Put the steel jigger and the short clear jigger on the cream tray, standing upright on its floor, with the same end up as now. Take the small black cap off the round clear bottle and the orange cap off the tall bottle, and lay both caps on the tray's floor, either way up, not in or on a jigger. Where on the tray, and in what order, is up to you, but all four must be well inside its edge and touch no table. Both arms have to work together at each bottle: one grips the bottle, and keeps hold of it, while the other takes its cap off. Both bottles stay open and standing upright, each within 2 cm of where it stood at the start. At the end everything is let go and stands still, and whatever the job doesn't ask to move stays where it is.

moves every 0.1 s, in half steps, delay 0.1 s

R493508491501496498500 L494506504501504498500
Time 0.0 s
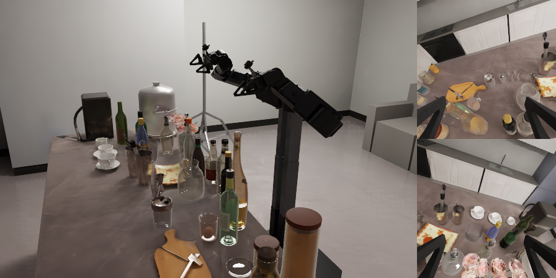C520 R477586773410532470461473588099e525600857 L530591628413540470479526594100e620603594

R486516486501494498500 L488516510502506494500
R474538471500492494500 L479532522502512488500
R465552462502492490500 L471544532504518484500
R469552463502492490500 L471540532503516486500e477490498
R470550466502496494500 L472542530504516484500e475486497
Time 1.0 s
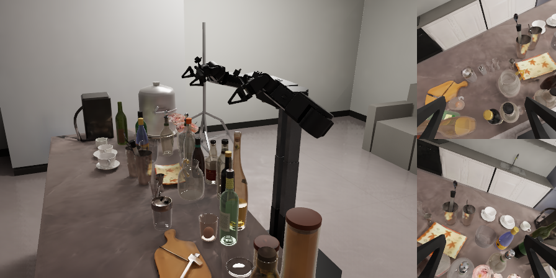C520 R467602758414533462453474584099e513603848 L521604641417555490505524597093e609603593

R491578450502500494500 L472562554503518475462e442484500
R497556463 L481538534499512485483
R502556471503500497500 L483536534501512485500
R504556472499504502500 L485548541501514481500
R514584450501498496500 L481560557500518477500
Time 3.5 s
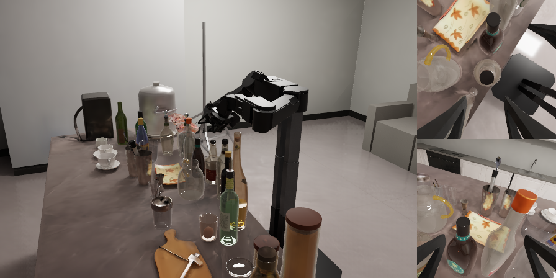C520 R493660726418519446443485581099e503661814 L509653687470593522563502577047e557601607

R538558484502496494500e538552495 L500526506498502493500e483494511
R533550485499496496500e541548498 L499516504e488488509
R533550486494498498500 L501508498
R542568479497496497500
R534556483
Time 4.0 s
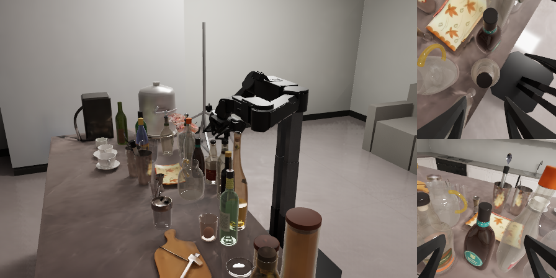C520 R502670722420517442440488579099e511672811 L509656688473593523564500577047e555601608

R534558483499496496500e543540499 L500504500
R535556481494496498500e553544500
R544574480496498492500
R527548484
R525548479498496499500
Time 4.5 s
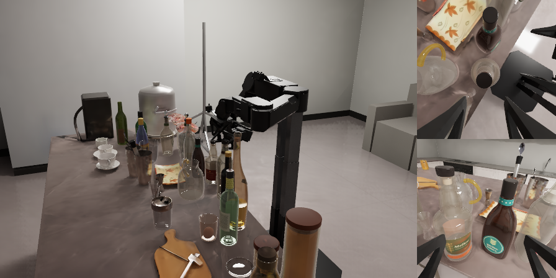C520 R511683717423516438437493577099e520681809 L509656688473594522564500577047e555601608

R529558472494496500500e548534496
R537572469497496497500e561540497
R523556483
R506538483500498500500
R497530478495496502500 Le499490504
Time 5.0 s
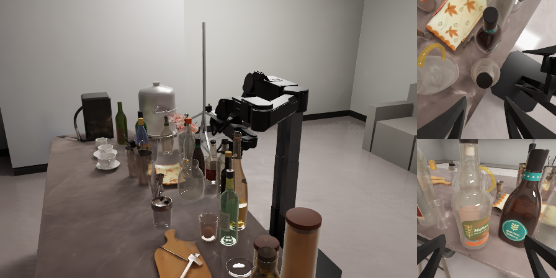C520 R519694711426514435434498575099e529688806 L509656688473594522564500577047e555601608

R497532480497498501500 Le499490504
R497528484498498499500
R502526488
R499522491500500500500
R498518489
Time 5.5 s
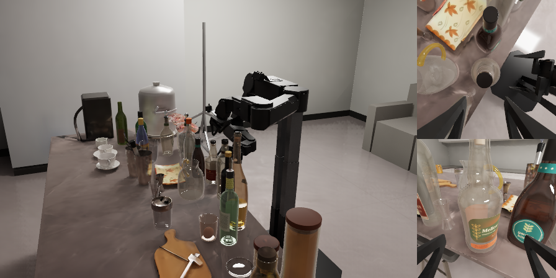C520 R519699706428509431431499572099e531689805 L509656688473594522564500577047e555599608

R495518492501500498500
R495518492501498498500
R495516492500498500500
R494512493
R494508498
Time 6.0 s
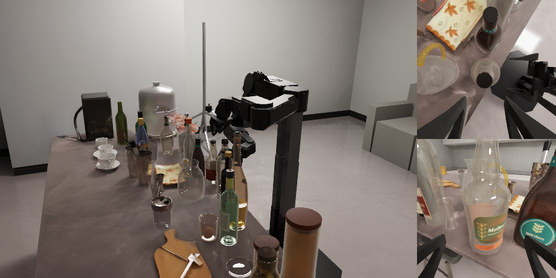C520 R519701703430508429429500570099e531689804 L509656688473594522564500577047e555599608

R496506501
R496506501
R495506502
R497504501
hold
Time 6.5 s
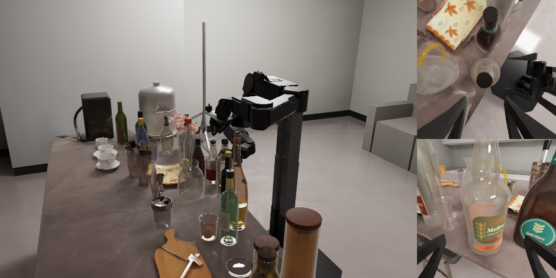C520 R518702703429508430429500571099e531690803 L509656688473594522564500577047e554599609

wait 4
R492502493 L497506503
R485502484 L495512502
R466500466 L490528505
R451502452 L485542505
R435496446 L488552510
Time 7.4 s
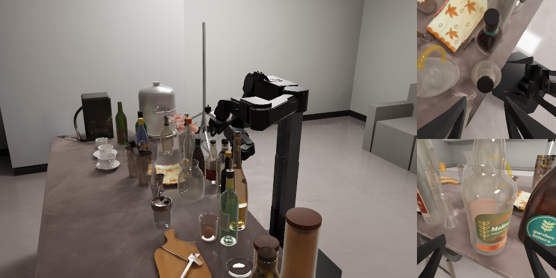C520 R516704699430511429429501570099e531690801 L508659689473594522564500577047e553600609

R432496447 L486550510
R450498462 L489536507
R463496474 L491526501
R481496487 L494510500
R487494495 L498506499
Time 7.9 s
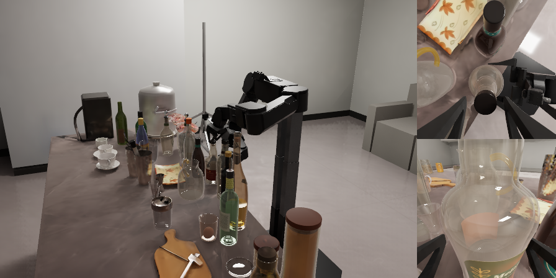C520 R506706689430510430429501571099e526690793 L505667691473594522564500577047e549605612

R491492497
R492492499
R490492498499500502461
R492490497497500501461
R494492498499500502474
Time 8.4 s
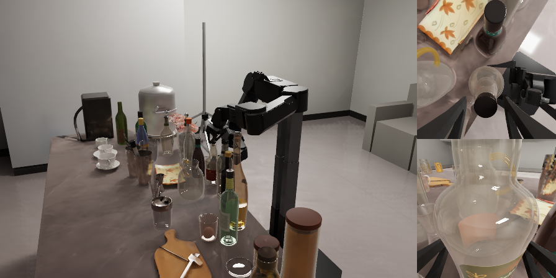C520 R505706689430510430429501571084e526690793 L505668691473594522564500577047e549606612

R496492501499500502479
R496494499499500502478
R498496499499500502478
L500500500500500500464
L500500500500500500464
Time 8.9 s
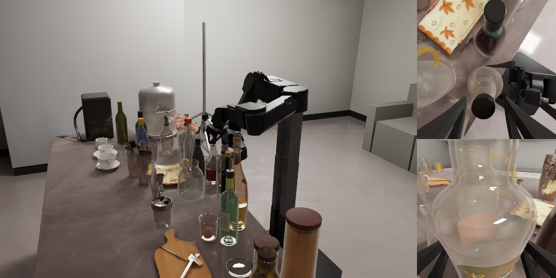C520 R505706689430510430429500571082e525689792 L505668691473594522564500577034e549606612

L500500500500500500478
L502500501501500498486
L502500501501500498486
L502500501500500500486
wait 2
R502518505503500497490 L502498501
R507536509508500495490 L500494500
R510552514512502490490 L496482501501502503490
R513566517515502488490 L493472502
R512570519517502489490 L491460501501500504490
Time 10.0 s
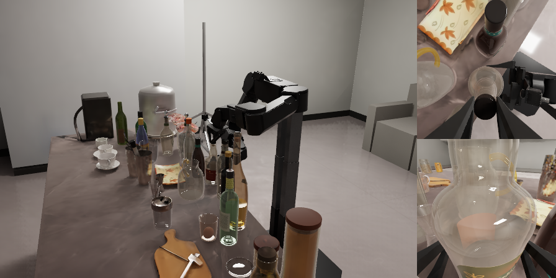C520 R505705689430510430429500571082e525689792 L505668691474594522564500577027e549605612

R510574521517504487490 L487446502501500509490
R510574521517504487490 L484430503502500511490
R509572522517504487490 L483414505502500511490
R507574528519504488490 L480406508503502514490
R507572526517502489490 L489430507502502511490
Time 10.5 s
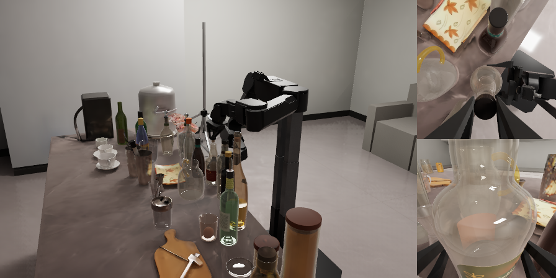C520 R505706688430510429429501570082e526690791 L503659690473594521563501578027e550602612

R505554521514502492490 L505470504
R501538520510502495490 L506480502
R501528515508502496490 L504480501
R499524515507502498490 L501482503
R500518513505500498490 L501484503
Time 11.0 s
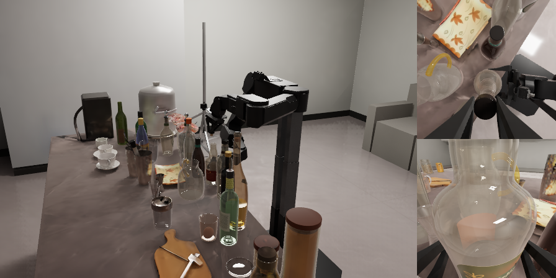C520 R505706688430510429429501570082e526690791 L502654690471593522563502577027e550598612

R500514511503500499490 L503484503
R500510511 L501484503
R501506509501502498490 L501484503
R502500507 L502486501
R500500506500500500490 L501486503
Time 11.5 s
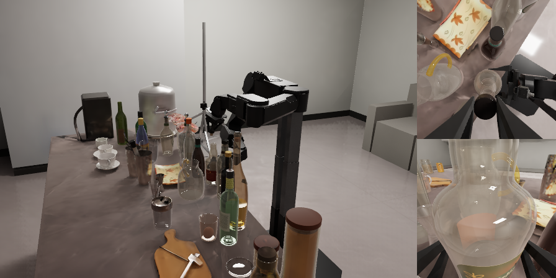C520 R505706688430510429429500570082e526690792 L502653690471593522563502577027e551597612

R501496504 L502490501
R501496504 L504494501
R501496503
R503496503
R503496503
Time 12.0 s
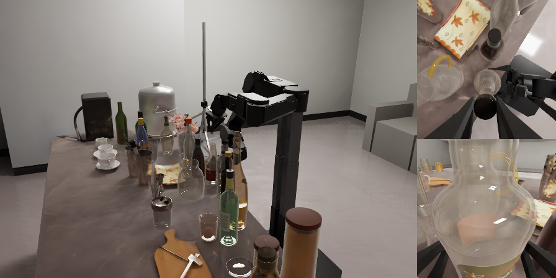C520 R505706688430510430429500571082e525689792 L503651691470593522564502577027e551597612

R503496503
R504496501
R504496499
R504496499
R503498497
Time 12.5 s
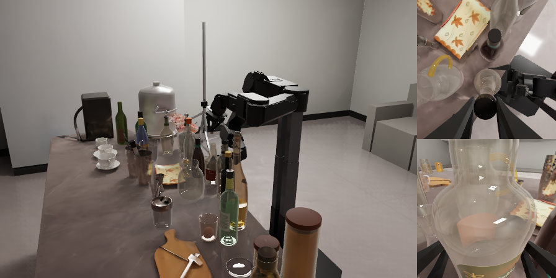C520 R505705689430510429429500571082e525689792 L503651691470593522564502577027e551597612

hold
hold
hold
R502502501499500502518 L489508502499502496490
R502502501500500500518 L479514505496504492490
R506504507500500500516 L453530506492502486490
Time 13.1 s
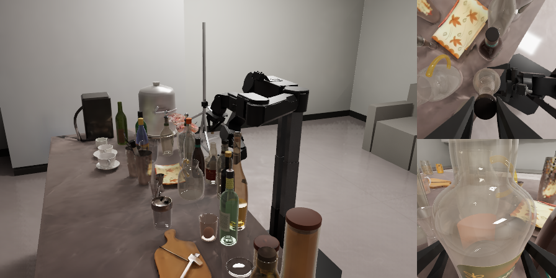C520 R505704689430508429429500570090e525689793 L503652692472593522566501575027e550597612

R510512512 L433542508490500481490
R510510514 L435544502490496481490
R516508525 L436548500489494483490
R527512536 L436556500488496481490e447496557
R539514538504500495500 L430562504487496478490e440494570
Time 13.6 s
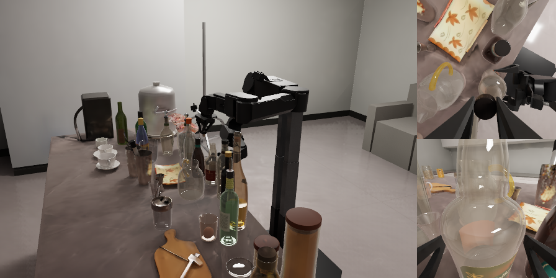C520 R506701691429506429429500571098e526689794 L492658695485598516569498573027e540597621

R533516527 L443544494488494487490
R528506534 L441534493493492491490
R525498548502502501500 L441546493493494489490
R529498560 L430560498490492488490e454510568
R528508540 L454554502493494489490e463502559
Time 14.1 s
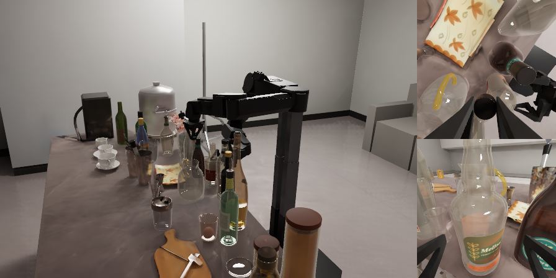C520 R511699699428505430430500572098e528689801 L479667697496599510568495573027e530597633

R516494542503504499462 L453550495494494493490
R506480553500506500462 L444548495497494497490
R506478566500506500474 L433564492495492496490
R505490551503504499495 L460560500496496494490
R499484542501504498500 L460558500499494497490
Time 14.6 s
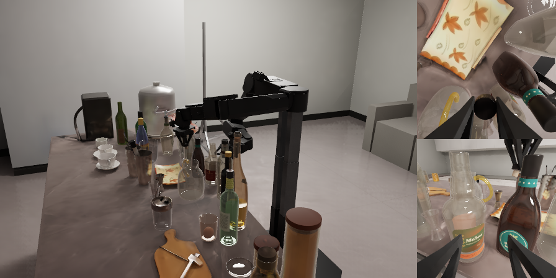C520 R513693711425503433433500575057e530686811 L468677700502600509567492573027e522601646

R490474550498506499500 L452560497501496503490e479532546
R484466562497508501500 L443574494501494504490e478544554
R487482546500506500500 L467560497
R479476539499506502500 L471560502501496503490
R471470545497508501500 L466566500503498510490
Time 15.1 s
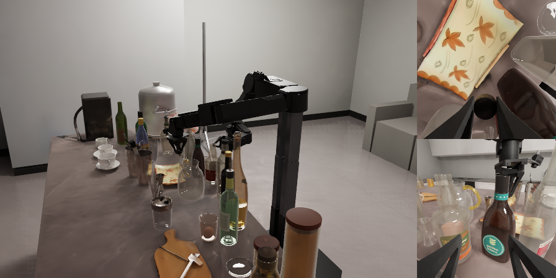C520 R510686721423500436436501577058e529681820 L459688703500599513567490573027e518609656

R460460558497512503500 L461582503503498510490
R472476541500508500500 L480568501
R471476532497508501500 L484558498497498508490
R460472534497510501500 L481556495499500515490
R450464543499514504500 L485564499498502512490
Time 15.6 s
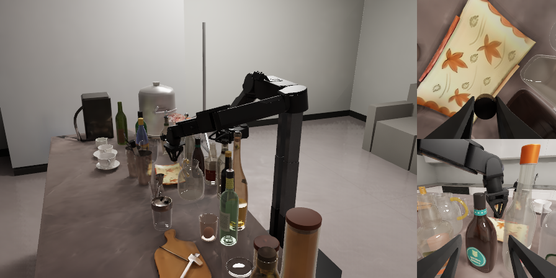C520 R502676731419495442442503581058e527675827 L451701707489598518569494572027e516619662

R462474533499510504500 L499562502496502505490
R465478521499508504500 L502544501495502502490e502534511
R463482519501508503500 L496526494494500504490e503524503
R464482517501508504500 L497522497
R469486516501508504500 L500522494499500504490
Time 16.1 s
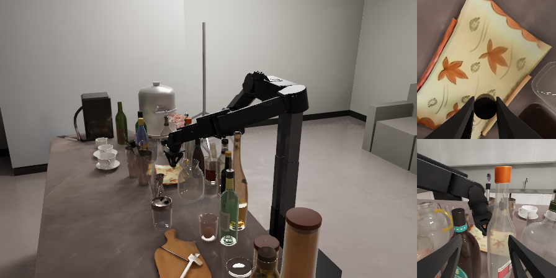C520 R494669737415491448448502585058e526671830 L451709708486598517570497571027e516624664

R474494512502506501500 L498522495
R476494513502506501500 L502522494
R484498509 L503520492
R485502507502504501500 L501516492
R483500506e505500504 L499514491
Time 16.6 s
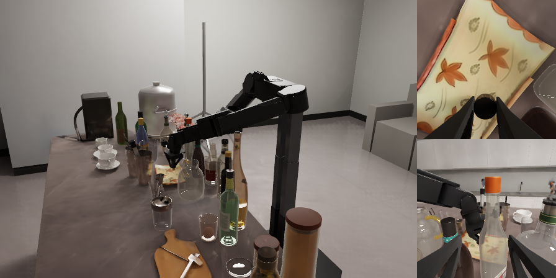C520 R491667738414489451450502587058e524670831 L451710708485597518570498571027e516625665

R478500507501506503500e505500504 L499514491
R479502510503506503500 L501510496
R486504503 L503506499
R490508505
R490506505
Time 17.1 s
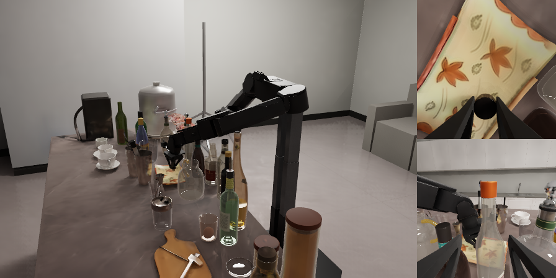C520 R489665739413488452451502587058e524669831 L451711707484597517570499571027e516626665

R490508505
R490508505
R490508505
R494506504
R495504502
R497502501
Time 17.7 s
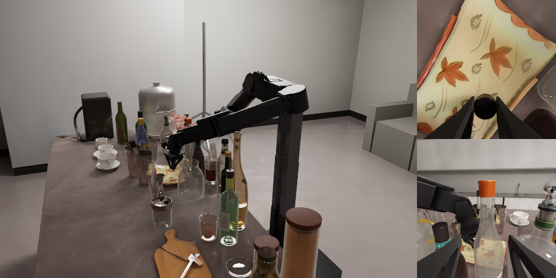C520 R488666739413488453452501588058e524669831 L451711708484597517570499571027e516626665

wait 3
L500504500
L500510500
L501520498
L499528496
L501530492
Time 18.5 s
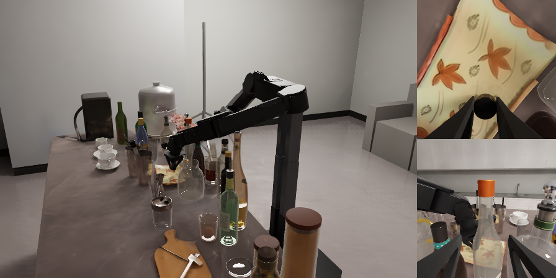C520 R488666739413488453452501588058e524669831 L451714708484597518571499571027e516628666

L499530491
L498522493
L496516492
L496506494
Re508506501 L496502492
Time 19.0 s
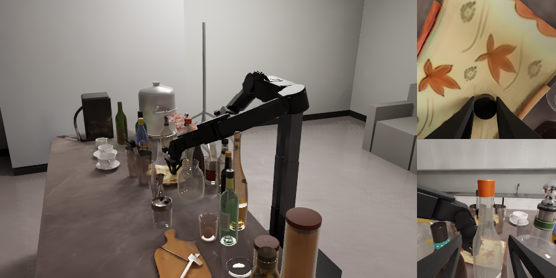C520 R488666739413488453452501588058e524669831 L451719708485597518570498571027e517631669

Re508506501 L498500493
L498500493
R502506501 L498500495
R503506499 L498500495
R502506501 L498500495497500501515
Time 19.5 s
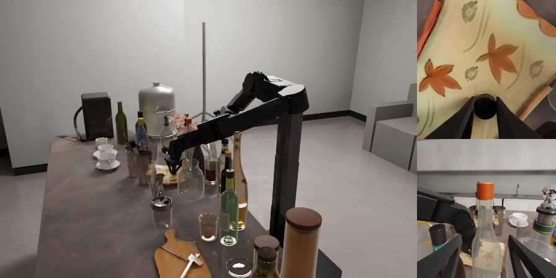C520 R487665739413487453453500588058e524669831 L451719708485597517570499571027e517631669

L499500496497500501515
L500498500500500500513
hold
hold
hold
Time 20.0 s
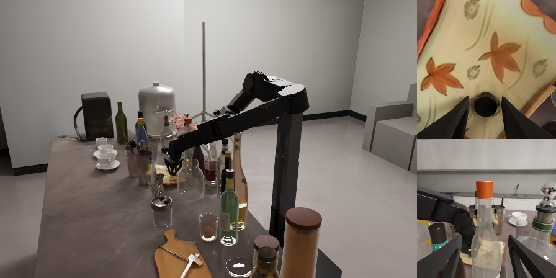C520 R487665740412488453453500588058e524669831 L451720707484597516570499571041e517631668

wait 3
R493498495 L500490500
R488498493 L500482500
R472492483 L499454504500504500500
R460492477 L496434499500506500500e500468464
R450482473 L492418497502512501500e502460460
R449484475 L494416500502518501500
